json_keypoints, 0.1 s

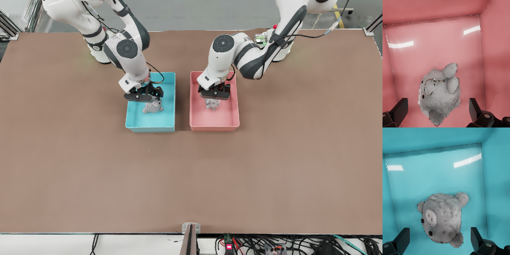R 370 -204 107, -1 -1 -100, -9 -100 1, 86. L 364 116 112, 1 -2 -100, -12 -99 1, 86. Camera 826 24 936, -34 -2 -94, 0 100 -2
{"right": {"points": [371.9, -203.4, 227.2, 375.1, -151.7, 106.7, 365.3, -257.0, 107.7]}, "left": {"points": [363.2, 118.1, 232.4, 357.8, 63.7, 113.2, 370.0, 168.8, 111.7]}}

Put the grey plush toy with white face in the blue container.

{"right": {"points": [365.3, -232.0, 309.0, 369.6, -179.8, 188.8, 359.5, -284.9, 189.2]}, "left": {"points": [353.6, 148.9, 317.8, 347.0, 96.3, 197.9, 360.8, 201.4, 197.8]}}
